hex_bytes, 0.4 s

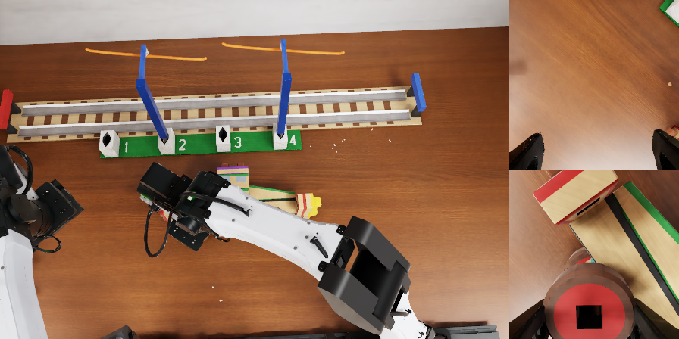R -119 814 213, -18 98 13, 53 -1 85, 51. L -353 710 197, -16 95 28, 72 -8 68, 70. Camera 899, 0 93 37, 100 0 0

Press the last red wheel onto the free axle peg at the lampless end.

7D77FC8317DD8617F6E7580080080080080080040F
